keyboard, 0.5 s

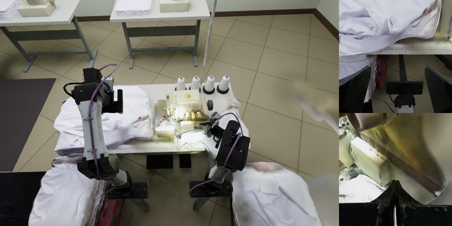R 160 885 524, -71 12 70, 70 1 71, 0. L -283 665 472, -1 87 49, 100 0 2, 87. Camera 970, -2 82 57, 100 2 0

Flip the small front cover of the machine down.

-
